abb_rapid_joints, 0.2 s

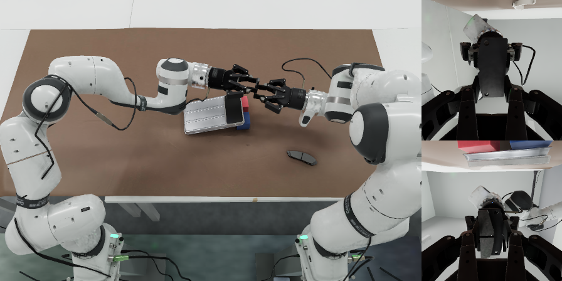R joints 7 8 -12 -144 100 92 28, 479 -178 162, 22 97 -1, -97 22 0, 39. L joints 17 57 -70 -105 -64 141 -49, 483 -164 196, -21 -98 0, 98 -21 0, 39. Camera -154 -19 1092, 43 1 -90, 0 -100 -1
T_ROB_R: MoveAbsJ [7.1,7.7,-11.7,-144.2,99.8,92.0,28.2], vmax, fine, tool0;
T_ROB_R: g_MoveTo 39.1;
T_ROB_L: MoveAbsJ [17.5,57.1,-70.4,-104.7,-63.9,141.4,-48.5], vmax, fine, tool0;
T_ROB_L: g_MoveTo 38.5;

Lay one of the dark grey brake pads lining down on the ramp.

T_ROB_R: g_MoveTo 0.0;
T_ROB_L: g_MoveTo 0.3;
